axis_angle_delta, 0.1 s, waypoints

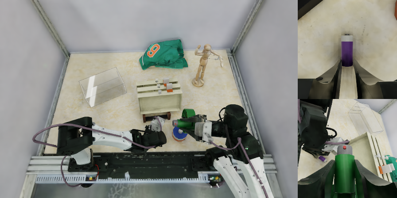R 103 -136 278, 18 97 -19, 85 -6 53, 32. L 135 -22 19, 61 -33 -72, -49 -87 -1, 17. Camera -165 -23 952, 50 2 -87, 0 -100 -3

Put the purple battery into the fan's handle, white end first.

right position: 0.0 0.0 -0.1; rotation: 0.07 0.87 0.49 0.2; gripper: 0.0
left position: -0.9 0.9 3.9; rotation: -0.94 -0.34 0.01 0.8; gripper: 0.0
